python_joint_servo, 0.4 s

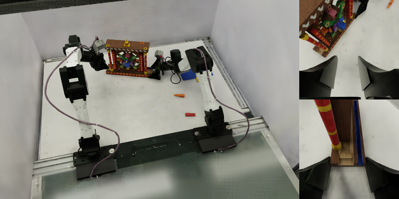R joints 9 136 76 34 -59 -24, 498 -94 21, 34 91 -24, 94 -34 1, 72. L joints 0 113 100 -52 60 62, 440 176 200, 21 -86 -46, -97 -24 0, 46. Camera -595 162 1148, 61 -14 -78, -22 -98 0
right.servo_j([0.153, 2.381, 1.319, 0.596, -1.023, -0.417])
right.gripper.move(0.072)
left.servo_j([-0.006, 1.979, 1.750, -0.909, 1.043, 1.077])
left.gripper.move(0.046)

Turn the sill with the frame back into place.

right.servo_j([0.178, 2.300, 1.151, 0.724, -0.908, -0.341])
right.gripper.move(0.032)
